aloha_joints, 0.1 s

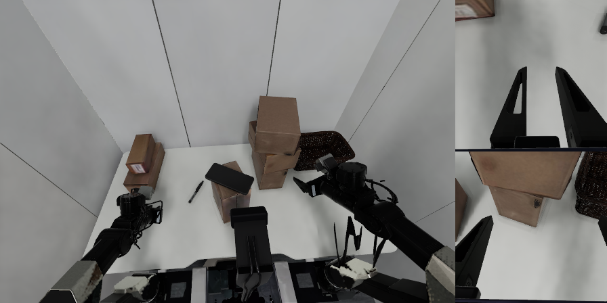R joints 18 64 -52 16 0 -5, 261 -246 243, 84 27 -47, 35 -94 7, 97. L joints -4 66 -31 10 0 6, 241 315 110, 69 -4 -72, -14 -99 -9, 29. Camera -106 36 799, 66 -2 -75, -6 -100 -3
[-0.069, 1.158, -0.547, 0.181, 0.004, 0.108, 0.30, 0.321, 1.113, -0.899, 0.275, -0.004, -0.082, 1.00]

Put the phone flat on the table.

[-0.173, 1.443, -0.841, 0.402, 0.000, 0.106, 0.29, 0.503, 1.279, -1.185, 0.467, 0.032, -0.092, 1.00]
